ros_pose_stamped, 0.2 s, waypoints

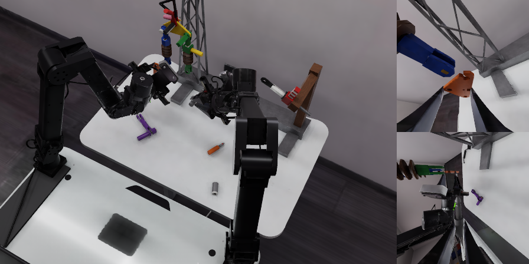R 325 4 206, 4 86 -51, -3 -51 -86, 14. L 412 189 153, 95 20 -24, -3 -71 -70, 49. Camera -399 -397 1233, 51 27 -82, 48 -88 0
right_pose: {position: {x: 0.3245, y: 0.0043, z: 0.2059}, orientation: {x: -0.868, y: 0.025, z: -0.010, w: 0.496}}
right_gripper: {position: 0.0137}
left_pose: {position: {x: 0.4117, y: 0.1887, z: 0.1533}, orientation: {x: -0.753, y: 0.235, z: -0.537, w: 0.300}}
left_gripper: {position: 0.0492}

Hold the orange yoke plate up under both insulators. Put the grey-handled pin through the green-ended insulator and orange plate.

right_pose: {position: {x: 0.3246, y: 0.0043, z: 0.2060}, orientation: {x: -0.868, y: 0.025, z: -0.010, w: 0.496}}
right_gripper: {position: 0.0000}
left_pose: {position: {x: 0.4116, y: 0.1888, z: 0.1532}, orientation: {x: -0.753, y: 0.234, z: -0.537, w: 0.300}}
left_gripper: {position: 0.0080}
